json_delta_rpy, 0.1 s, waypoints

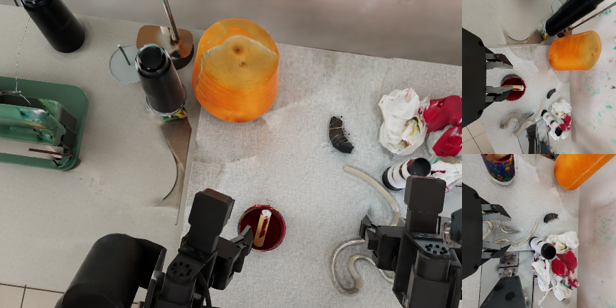R 297 -212 101, 41 3 -91, 6 -100 -1, 49. L 253 44 137, 50 -28 -82, -26 -95 17, 42. Camera 211 39 970, 20 3 -98, 13 -99 0

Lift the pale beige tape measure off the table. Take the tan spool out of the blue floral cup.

{"right": {"position": {"x": 1.3, "y": -0.6, "z": -2.0}, "rotation": {"roll": -0.2, "pitch": 0.7, "yaw": 0.2}}, "left": {"position": {"x": -0.3, "y": -6.2, "z": -1.5}, "rotation": {"roll": 0.1, "pitch": -0.8, "yaw": 0.1}, "grip": 0.38}}
